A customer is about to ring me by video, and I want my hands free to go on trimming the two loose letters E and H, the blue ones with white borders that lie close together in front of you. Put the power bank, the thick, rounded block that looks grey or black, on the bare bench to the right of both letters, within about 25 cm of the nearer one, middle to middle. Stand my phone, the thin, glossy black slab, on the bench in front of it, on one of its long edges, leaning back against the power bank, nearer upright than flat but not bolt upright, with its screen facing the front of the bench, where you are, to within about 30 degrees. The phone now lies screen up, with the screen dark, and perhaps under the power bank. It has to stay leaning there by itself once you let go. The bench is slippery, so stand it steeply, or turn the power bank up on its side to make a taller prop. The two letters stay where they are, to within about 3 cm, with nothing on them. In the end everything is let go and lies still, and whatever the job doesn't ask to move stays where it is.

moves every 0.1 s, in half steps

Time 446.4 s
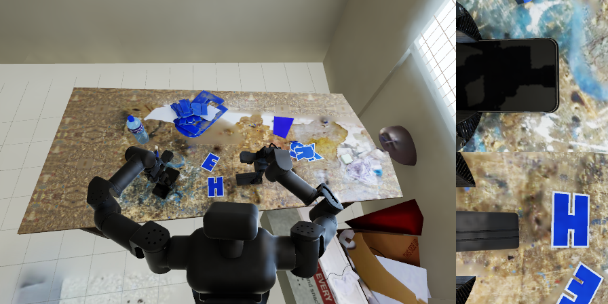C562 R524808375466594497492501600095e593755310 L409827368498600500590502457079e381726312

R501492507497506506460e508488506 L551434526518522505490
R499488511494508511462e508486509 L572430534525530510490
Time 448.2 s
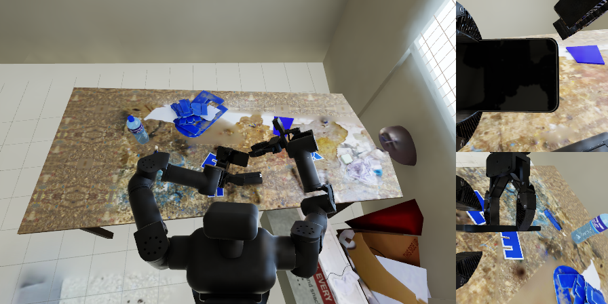C562 R524783397414551501530549582051e586754317 L499799402528552581485586451079e417721340

R498496504 L513492515508506503490
Re506496500 L507490507
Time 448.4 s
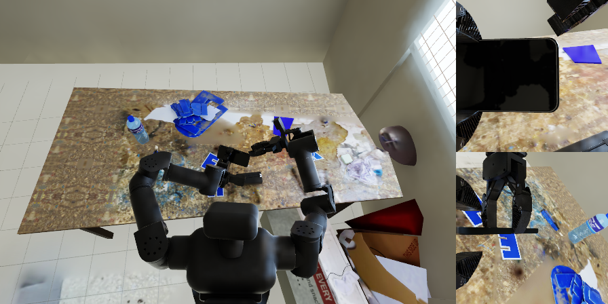C562 R524783397413550501530550581051e586754317 L500799402529551581483586452079e418720340

Re506494500 L500492506
L501492504
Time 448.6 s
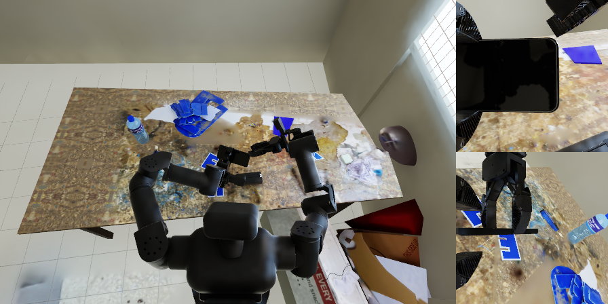C562 R524783397413549501530550581051e587753317 L500799402529551581483586452079e418720340

L500492506
L500492506
